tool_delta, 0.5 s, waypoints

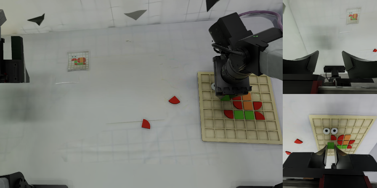R 218 632 264, 9 97 22, 100 -9 -3, 24. L -336 534 271, 1 91 42, 100 0 -2, 87. Camera 682, -2 92 39, 100 2 0

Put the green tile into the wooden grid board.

R486516510497497498498 L500500500
